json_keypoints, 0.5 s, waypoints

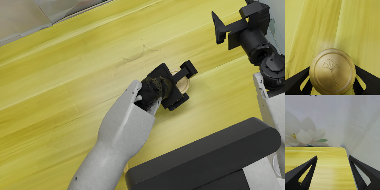R 446 -291 256, 94 0 -34, 1 -100 2, 89. L 358 -120 27, 9 -49 -87, -98 -18 0, 79. Camera 167 64 1249, 16 -7 -98, -38 -92 0
{"right": {"points": [333.2, -291.1, 297.0, 445.4, -236.1, 254.9, 446.4, -345.6, 256.8]}, "left": {"points": [347.4, -60.5, 130.6, 309.1, -128.5, 27.0, 406.4, -110.7, 26.5]}}

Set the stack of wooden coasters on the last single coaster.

{"right": {"points": [333.2, -291.1, 296.9, 445.4, -236.2, 254.8, 446.4, -345.4, 256.8]}, "left": {"points": [347.8, -60.0, 129.1, 314.2, -126.9, 25.2, 402.1, -110.6, 24.7]}}
